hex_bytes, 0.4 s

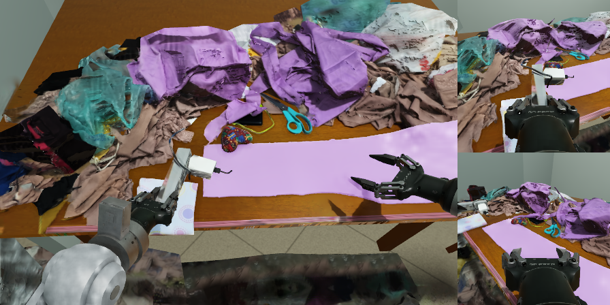R 320 596 371, -63 45 63, 70 -2 72, 83. L -134 602 314, 22 57 79, 96 -1 -26, 31. Camera 709, 0 82 57, 100 0 0

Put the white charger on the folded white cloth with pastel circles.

8AD5FE99C96471176146D969C98AE560A7FF96BFFF
